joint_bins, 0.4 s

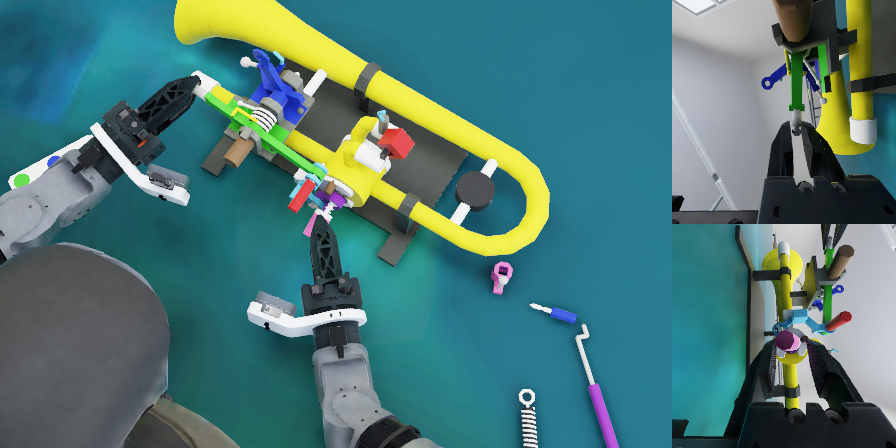R joints -34 -39 78 -1 -32 30 -41, 303 -28 68, 85 53 5, -3 -5 100, 30. L joints -18 51 -25 0 53 0 20, 368 144 150, 90 -42 14, 20 12 -97, 10. Camera 6 -175 949, 33 14 -93, 40 -92 0

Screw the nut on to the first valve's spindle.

100 110 158 80 94 186 210 97 128 128 128 128 128 128 128 9
